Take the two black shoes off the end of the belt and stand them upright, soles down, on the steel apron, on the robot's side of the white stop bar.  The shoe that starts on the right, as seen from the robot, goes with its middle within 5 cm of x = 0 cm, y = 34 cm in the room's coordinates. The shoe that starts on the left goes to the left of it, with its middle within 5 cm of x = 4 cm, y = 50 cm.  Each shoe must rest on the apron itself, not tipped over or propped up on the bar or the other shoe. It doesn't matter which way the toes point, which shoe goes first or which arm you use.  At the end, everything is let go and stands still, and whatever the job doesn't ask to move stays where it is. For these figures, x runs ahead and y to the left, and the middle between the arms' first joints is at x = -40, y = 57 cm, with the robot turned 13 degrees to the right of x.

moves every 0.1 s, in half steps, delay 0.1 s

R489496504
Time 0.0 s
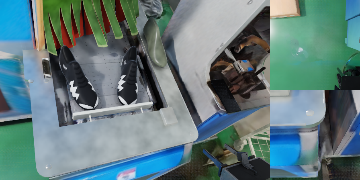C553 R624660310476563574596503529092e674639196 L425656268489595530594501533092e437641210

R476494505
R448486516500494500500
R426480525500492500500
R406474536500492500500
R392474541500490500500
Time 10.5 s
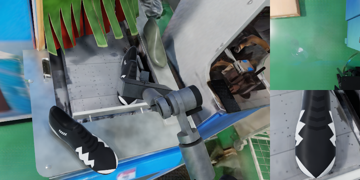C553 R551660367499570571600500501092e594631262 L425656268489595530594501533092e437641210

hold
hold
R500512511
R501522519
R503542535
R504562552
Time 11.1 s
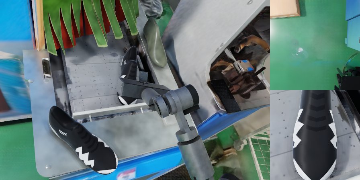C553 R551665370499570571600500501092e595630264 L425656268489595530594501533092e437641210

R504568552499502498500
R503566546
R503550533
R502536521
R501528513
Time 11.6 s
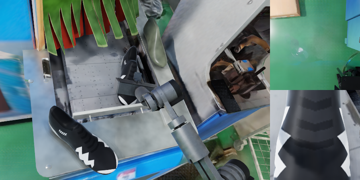C553 R551682381500571571600500500092e598626273 L425656268489595530594501533092e437641210

R501522508
R500512504502500499460
R501502502502500499460
R500500500500500500460
R500500500500500500460
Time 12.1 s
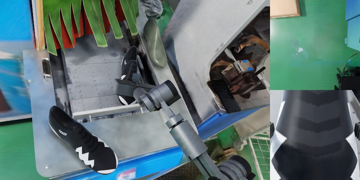C553 R552685383500570571600500499081e598625275 L425656268489595530594501533092e437641210

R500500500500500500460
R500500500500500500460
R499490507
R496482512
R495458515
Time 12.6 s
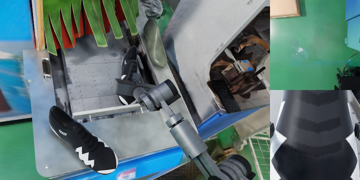C553 R552685383501570571600499499081e597624275 L425656268489595530594501533092e437641210

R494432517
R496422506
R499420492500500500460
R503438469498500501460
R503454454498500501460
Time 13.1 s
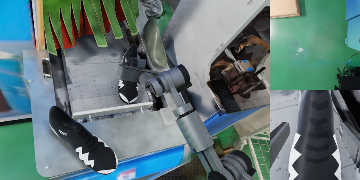C553 R552665385501570572600499499044e596621277 L425656268489595530594501533092e437641210

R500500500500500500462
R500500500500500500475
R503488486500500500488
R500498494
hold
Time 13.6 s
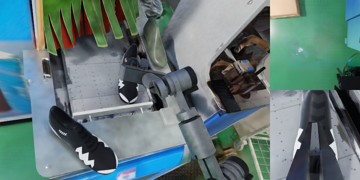C553 R551661381500570572600500499000e595624274 L425656268489595530594501533092e437641210

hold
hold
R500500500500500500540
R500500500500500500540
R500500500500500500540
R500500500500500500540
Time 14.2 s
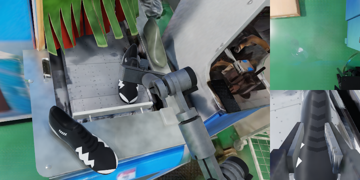C553 R551661381500570572600500499028e595624273 L425656268489595530594501533092e437641210

R500500500500500500540
R500500500500500500540
R500500500500500500531
R500500500500500500518
R500498500500500500505
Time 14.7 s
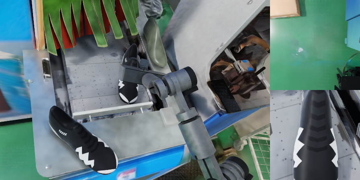C553 R551661381500570572600500499089e595624273 L425656268489595530594501533092e437641210

hold
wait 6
R500514500
R500526500502500499500
R503550501504500500500
R504572505506498500500
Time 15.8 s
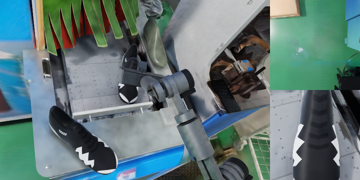C553 R551665381500569572600500500091e596625273 L425656268489595530594501533092e437641210

R505576507504498500500
R504572509504500500500
R503552507
R502534506
R500528506
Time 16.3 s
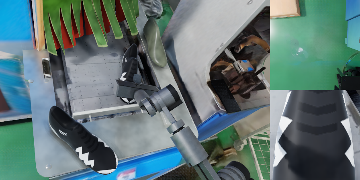C553 R552684382500567574600500500091e599628272 L425656268489595530594501533092e437641210

R500522506
R500510504500500500460
R501502502500500500460
R501500502500500500460
R500500500500500500460
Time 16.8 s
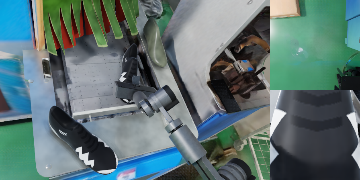C553 R552687383500567574600500500087e599627273 L425656268489595530594501533092e437641210

R500500500500500500460
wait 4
R498484505
R497468508503500501490
R497438508
R498412505
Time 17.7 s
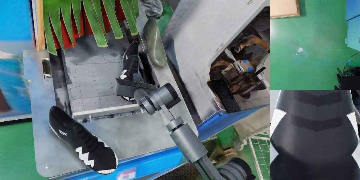C553 R552682384500566575600500500087e599627273 L425656268489595530594501533092e437641210

R498412486
R501420465
R502454462
R502480467
R501494480
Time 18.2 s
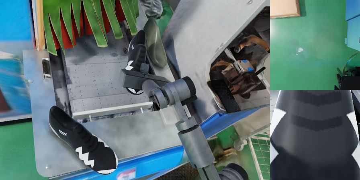C553 R553663379500566575600500500087e597629270 L425656268489595530594501533092e437641210

R499500496
hold
hold
R502498488500494500490
R503498475500490500490
R507502448498480501490
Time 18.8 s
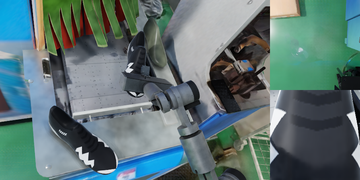C553 R552662375498566575600500503087e599632265 L425656268489595530594501533092e437641210

R510502423498470501490
R513506400500462500490
R516508384500456500490
R518512379498456501490
R519514380498454501490
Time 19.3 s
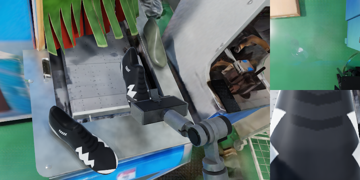C553 R555663351473566570593500537087e613646248 L425656268489595530594501533092e437641210

R517518381498454501490
R518520383497456499490
R517528403499464498490
R514534421500470500490
R508530449498482501490
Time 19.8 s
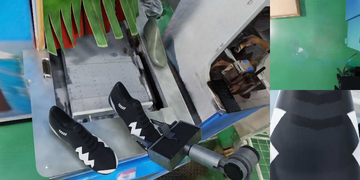C553 R559667323449567555573500568087e633654235 L425656268489595530594501533092e437641210

R505526474500492500490
R502520488
R500518494500498500490
R501510497
hold
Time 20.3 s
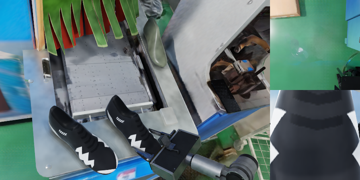C553 R560673316444566550567500575087e642655229 L425656268489595530594501533092e437641210

hold
hold
R500500500500500500514
R500500500500500500506
hold
